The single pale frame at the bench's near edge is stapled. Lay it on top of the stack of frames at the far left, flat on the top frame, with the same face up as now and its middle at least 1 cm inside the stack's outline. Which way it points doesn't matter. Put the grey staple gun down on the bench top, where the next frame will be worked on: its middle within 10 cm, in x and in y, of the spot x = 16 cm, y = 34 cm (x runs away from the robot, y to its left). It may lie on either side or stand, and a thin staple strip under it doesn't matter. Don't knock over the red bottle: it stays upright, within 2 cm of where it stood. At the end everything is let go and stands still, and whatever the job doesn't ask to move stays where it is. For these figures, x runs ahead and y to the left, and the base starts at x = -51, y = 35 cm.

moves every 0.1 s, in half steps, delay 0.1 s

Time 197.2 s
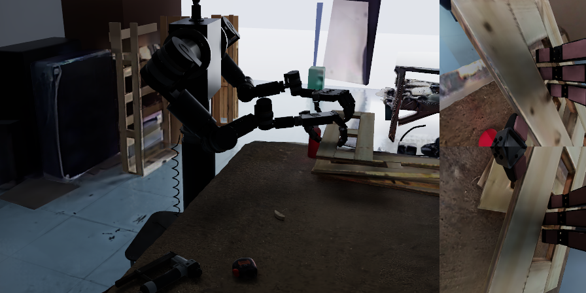C520 R623679774561538570570517430054e493661721 L650680861481540410402484513057e536662932 E500545

R500526500 L500526500
R498528498 L500528500
R498528498 L500526500
R500528500 L500526500
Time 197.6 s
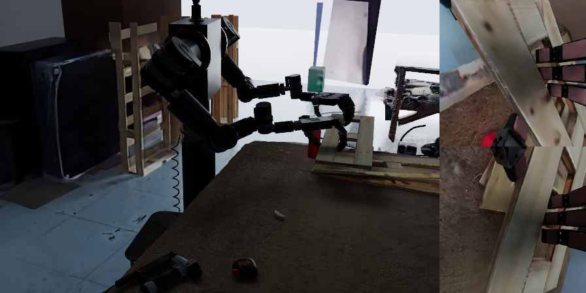C520 R623685774561538570570517430054e492662721 L650686861481540410402484513057e536662932 E500545

R500528500 L500528500
R500524498 L500524498
R500524498 L500522498
R500526500 L500524500
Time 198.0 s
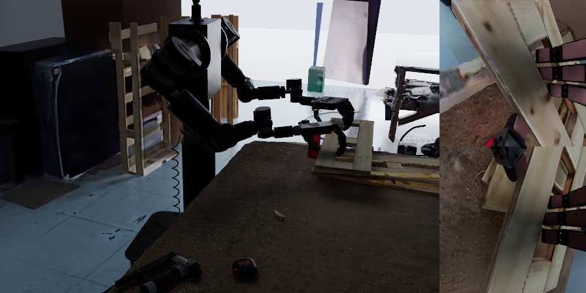C520 R623691774561538570570517430054e493662721 L650691861481540410402484513057e536662930 E500545

R500526500 L500526500
R500526498 L500526500
R500528498 L500526500
R500528500 L502528500
